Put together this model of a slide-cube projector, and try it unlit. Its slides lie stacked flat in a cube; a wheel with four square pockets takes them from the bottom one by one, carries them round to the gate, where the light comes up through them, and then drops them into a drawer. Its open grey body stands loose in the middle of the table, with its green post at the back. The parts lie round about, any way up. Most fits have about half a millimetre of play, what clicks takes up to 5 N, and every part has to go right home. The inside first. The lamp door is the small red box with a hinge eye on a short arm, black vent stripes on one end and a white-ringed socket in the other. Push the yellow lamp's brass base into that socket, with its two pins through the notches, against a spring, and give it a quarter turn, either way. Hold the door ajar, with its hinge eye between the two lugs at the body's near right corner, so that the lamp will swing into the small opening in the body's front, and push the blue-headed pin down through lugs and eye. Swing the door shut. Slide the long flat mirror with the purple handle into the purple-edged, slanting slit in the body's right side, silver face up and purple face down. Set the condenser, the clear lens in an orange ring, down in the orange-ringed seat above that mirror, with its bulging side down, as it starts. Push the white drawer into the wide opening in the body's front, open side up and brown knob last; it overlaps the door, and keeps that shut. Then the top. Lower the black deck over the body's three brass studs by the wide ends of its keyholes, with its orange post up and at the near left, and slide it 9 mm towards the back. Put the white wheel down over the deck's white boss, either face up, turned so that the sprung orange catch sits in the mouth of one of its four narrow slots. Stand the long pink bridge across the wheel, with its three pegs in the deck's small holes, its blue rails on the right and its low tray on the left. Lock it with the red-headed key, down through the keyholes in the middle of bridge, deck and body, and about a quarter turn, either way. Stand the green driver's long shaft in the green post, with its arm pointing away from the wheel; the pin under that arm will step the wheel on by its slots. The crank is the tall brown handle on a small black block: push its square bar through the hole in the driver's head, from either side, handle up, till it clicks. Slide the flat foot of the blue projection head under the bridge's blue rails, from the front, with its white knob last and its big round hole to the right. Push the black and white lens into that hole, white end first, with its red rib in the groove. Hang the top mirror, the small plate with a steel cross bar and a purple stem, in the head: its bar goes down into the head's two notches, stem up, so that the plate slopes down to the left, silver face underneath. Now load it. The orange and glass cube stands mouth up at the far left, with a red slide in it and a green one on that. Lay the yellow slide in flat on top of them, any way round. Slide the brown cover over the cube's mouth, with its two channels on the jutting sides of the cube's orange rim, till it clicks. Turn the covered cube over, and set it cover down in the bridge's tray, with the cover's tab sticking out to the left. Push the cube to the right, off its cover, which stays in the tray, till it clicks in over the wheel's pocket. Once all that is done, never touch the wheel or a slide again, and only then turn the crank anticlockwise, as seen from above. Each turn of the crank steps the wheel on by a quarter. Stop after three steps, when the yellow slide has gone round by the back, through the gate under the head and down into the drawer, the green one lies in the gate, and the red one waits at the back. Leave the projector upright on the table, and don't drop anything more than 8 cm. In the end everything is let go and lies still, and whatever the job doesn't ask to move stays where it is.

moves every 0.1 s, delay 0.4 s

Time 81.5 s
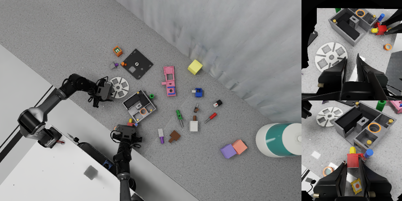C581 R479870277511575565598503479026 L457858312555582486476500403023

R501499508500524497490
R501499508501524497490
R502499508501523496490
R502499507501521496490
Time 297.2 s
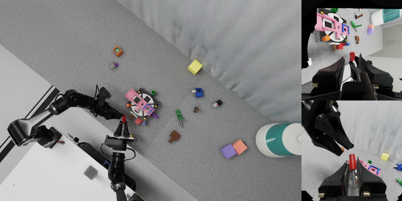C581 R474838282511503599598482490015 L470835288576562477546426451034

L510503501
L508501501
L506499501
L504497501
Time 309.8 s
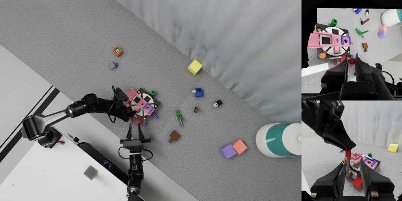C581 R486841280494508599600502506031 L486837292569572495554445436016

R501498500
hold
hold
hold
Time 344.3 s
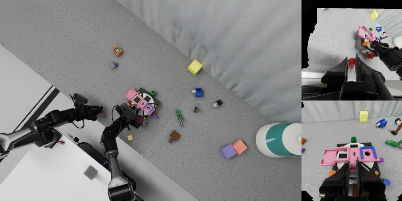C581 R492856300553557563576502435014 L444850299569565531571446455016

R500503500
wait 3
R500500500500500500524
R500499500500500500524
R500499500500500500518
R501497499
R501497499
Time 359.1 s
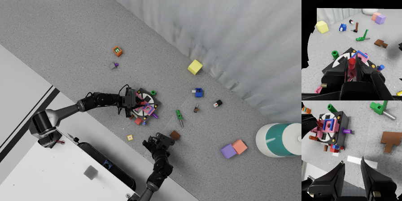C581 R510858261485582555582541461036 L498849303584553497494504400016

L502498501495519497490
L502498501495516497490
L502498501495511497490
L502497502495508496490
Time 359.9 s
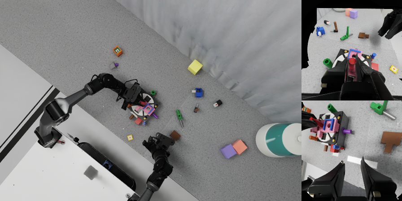C581 R510858261485582555582541461036 L498849302574555462452503412016

L502497502494501496490
L502497502494500496490
L503497502494499496490
L503497502495499497490
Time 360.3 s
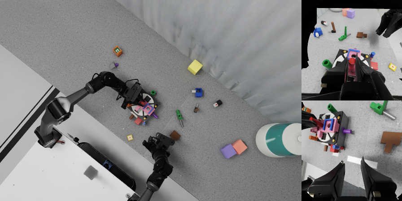C581 R510858261485582555582541461036 L498849302572555459449503414016

L503497501496499498490
L503497500498499498490
L503498499
L502498498
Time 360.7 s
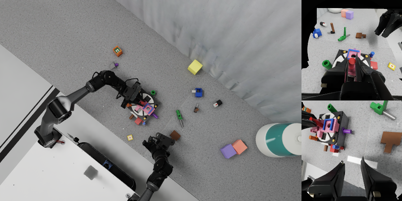C581 R510858261485582555582541461036 L498849302573553456448501415016

L502498498
L502498498
L502498498
L502498498
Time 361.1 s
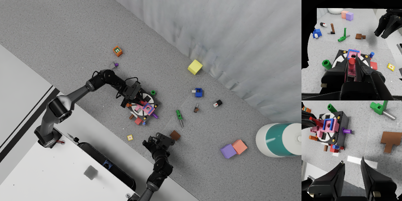C581 R510858261485582555582541461036 L498849303573551455448500415016

L502498498
L502498498
L502498499
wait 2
L500498501500500500523
L499497501500500500523
L499496500500500499518
L498490495499502498500
L498486493499503498500
L498484493499503497500
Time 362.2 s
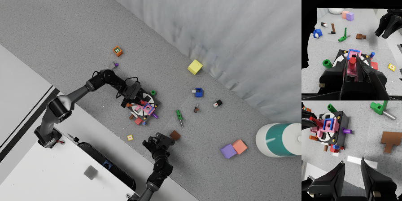C581 R510858261485582555582541461036 L499851305574553458450501413036

L498484493499503497500
L498485493499503497500
L499486494499503498500
L500488496
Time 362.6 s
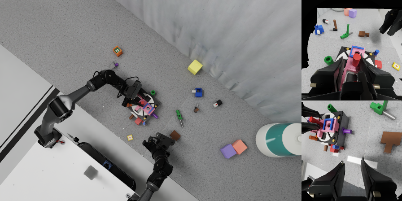C581 R510858261485582555582541461036 L499853305574553459451500413038

L500493498
L500497499
hold
hold
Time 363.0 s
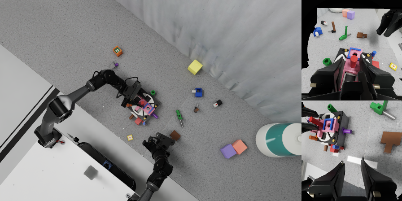C581 R510858261485582555582541461036 L498850303573552456448501414038

hold
R502501502496503500487 L495493503500498500500
R505502504492505499487 L490485506501497499500
R513502509485511497493 L483483509502492506500
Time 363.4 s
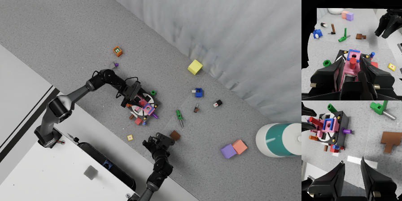C581 R510858261485582555582541461036 L498849303573551456448501415038

R518503512481516494500 L479487511501488513500
R527502516480523488500 L479501513501481522500
R534502517481528483500 L482510515501476527500
R539500519486532478500 L485514519503470527500
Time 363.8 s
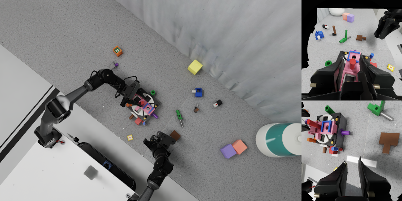C581 R512858262488586550581537454024 L496844304575551459451502413038

R542498520491533474500 L487515517505467524500
R544495520499531470500 L489513519508467517500
R546491521505529466500 L491512521509469512500
R547486521514525465500 L494512521510475507500
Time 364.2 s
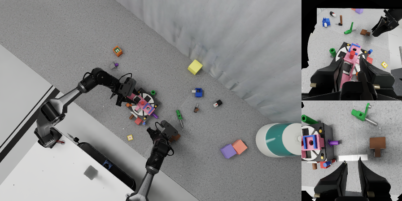C581 R520860269511595530568515429024 L489844308566570474472491404038

R548481525520522463500 L497510520510480504500
R542480526523514467500 L500507517509487501500
R536483525523508470500 L502505516508493500500
R528489519516502478500 L504504514508497499500
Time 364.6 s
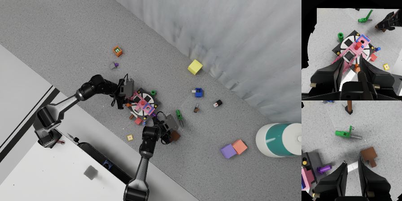C581 R531863275545587519542498409024 L484847310557582496505492400038

R524493514510499484500 L504504514508498499500
R517489508504497488500 L504504514508498499500
R514484503502497489500 L504504514508499499500
R512480500501498490500 L504503512507499500500
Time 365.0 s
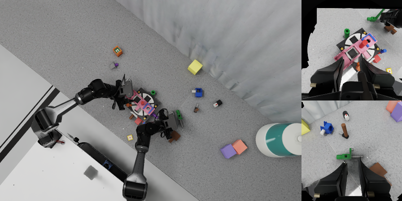C581 R541864282569568526527510404024 L483847311555584503515493401038

R511478498500498490500 L503502508505500500500
R511478498500498490500 L502502505
R511478498500498490500 L502502503
R510480498500498491500 L501502501
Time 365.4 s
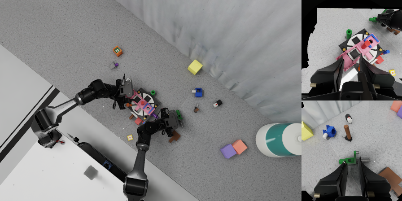C581 R543867285570565530528513405024 L484848314555583507516498401038

R508483498500498493500
R506488498500499495500
R504493499499500497500
R502497499
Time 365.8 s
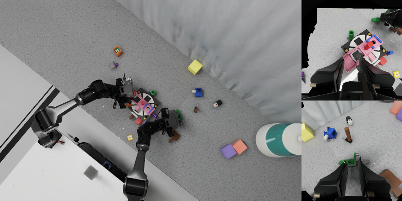C581 R544865285572563531530512405024 L484848315555583509516500401038

hold
hold
hold
hold
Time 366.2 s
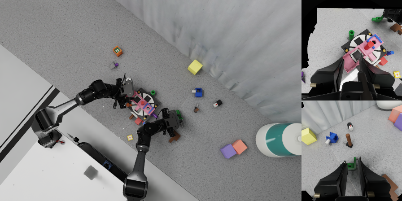C581 R545862285574560531531511405024 L484848315555583509516500401038

hold
hold
hold
hold
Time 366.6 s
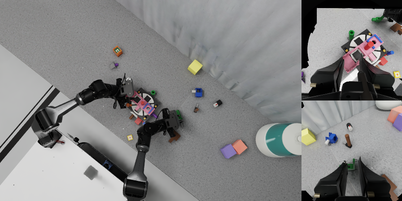C581 R546861285574560531530511405024 L484848315555583509516500401038

hold
R502506501
R505511501
R507514502
R508516503
R506515503
R505514502
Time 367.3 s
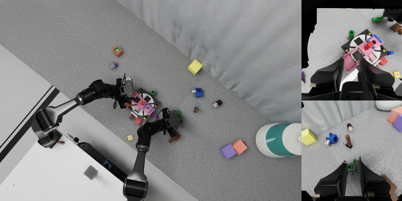C581 R546862285574559530530510405024 L484848315555583509516500401038

R504511501
R503510501
R502508500
R501506500
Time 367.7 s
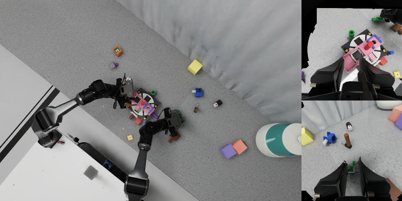C581 R548865286575559530530510405024 L484848315555583509516500401038

R500505499
R500504499
R500504499
R500504499
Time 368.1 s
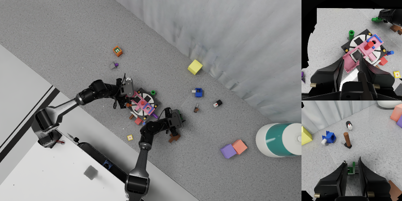C581 R549867286575559531531510405024 L484848315555583509516500401038

R500504499
R500502500
hold
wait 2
R500500500500501500477
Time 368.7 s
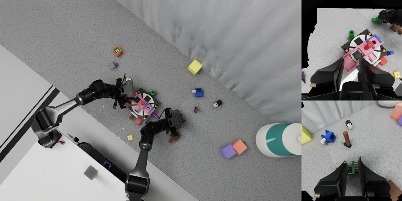C581 R549868286574560531531511405024 L484848315555583509516500401038

R500500500500501500477
R500500500500501500490
R500500500500501500494
R500499500500501500494
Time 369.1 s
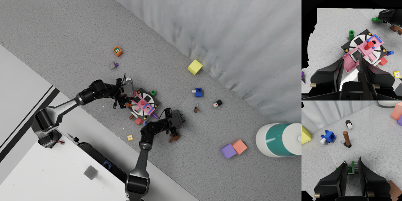C581 R549868286574560531531510405011 L484848315555583509516500401038

R500500500500501500494
hold
hold
hold
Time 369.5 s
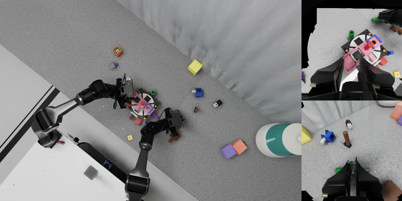C581 R549868286574560531531510405008 L484848315555583509516500401038

hold
R497489499 L496499496505499498496
R495479498 L491498492510498497500
R479472492492496507494 L481495481519500492500
R464468486485492514494 L473492473525502487500
R445472485481483522494 L467488468529506480500
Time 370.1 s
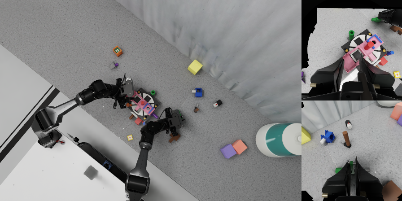C581 R549868286575560530529511405008 L484848315555583510516501401037

R434478486481476526494 L466485467531510474500
R427482488487468527494 L466485466530515470500
R426482490493463527494 L468485463527519468500
R427480492501461526494 L466485459522523466500
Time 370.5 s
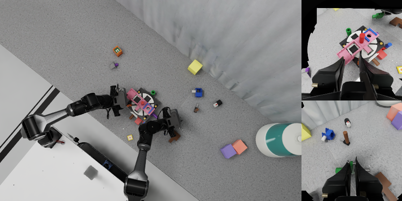C581 R541860282565572523532501405008 L475846305564572526514523404035

R428480492506460525494 L464486454519526465500
R429482493511460524494 L463487442513532467500
R429482495513461524494 L462488432508535470500
R429480499518462523494 L468490430501534476500
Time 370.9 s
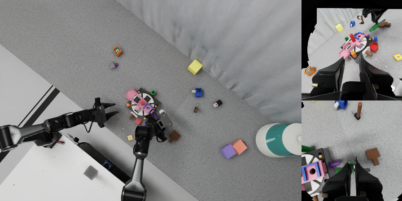C581 R517854276531591528562503422008 L461841294587537531510548413035

R429478503521463523494 L474493432497533481500
R428477504526464522494 L495498455495522488500
R430475506530467522494 L513501477493512492500
R438474508532473520494 L517504496493503496500
